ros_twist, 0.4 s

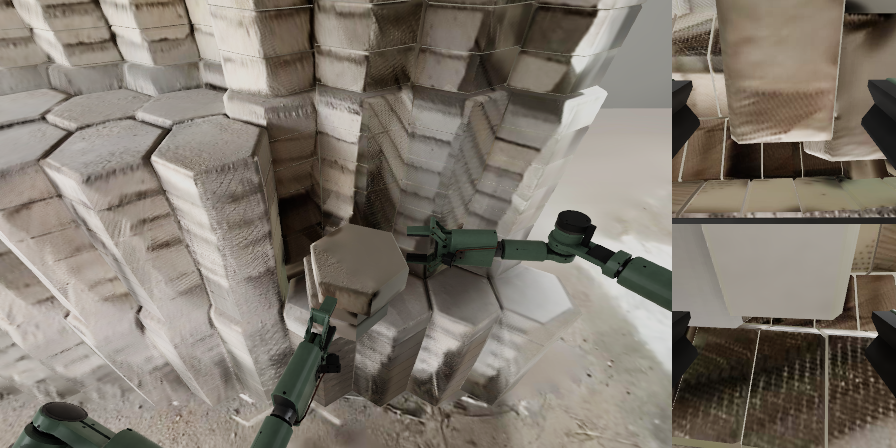R 641 -202 702, 24 96 -12, 3 12 99, 75. L 461 -14 701, 91 -40 -7, -6 3 -100, 75. Base. Head -4 42. Camera 103 -7 1254, 75 -4 -66, -5 -100 0

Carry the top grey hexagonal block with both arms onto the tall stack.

right_twist: {linear: {x: 0.002, y: -0.001, z: -0.001}, angular: {x: -0.01, y: 0.00, z: 0.00}}
right_gripper: {position: 0.075}
left_twist: {linear: {x: 0.012, y: 0.034, z: -0.002}, angular: {x: 0.02, y: 0.04, z: -0.04}}
left_gripper: {position: 0.075}
cmd_vel: {linear: {x: 0.000, y: 0.000}, angular: {z: 0.000}}
head: {pan: 0.00, tilt: 0.00}
